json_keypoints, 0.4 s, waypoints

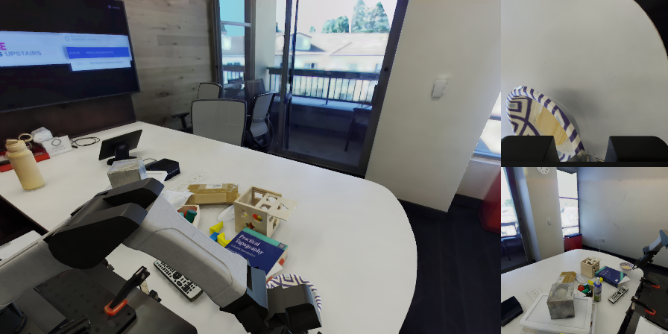R 325 -403 82, 49 -12 -86, -82 27 -51, 11. Camera -14 -529 654, 79 43 -44, 48 -88 0
{"arm": {"points": [265.9, -388.6, 185.2, 338.0, -407.3, 89.8, 312.2, -398.8, 73.8]}}

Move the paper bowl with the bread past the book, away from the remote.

{"arm": {"points": [267.6, -400.4, 159.5, 337.0, -423.3, 63.3, 313.9, -414.7, 48.8]}}
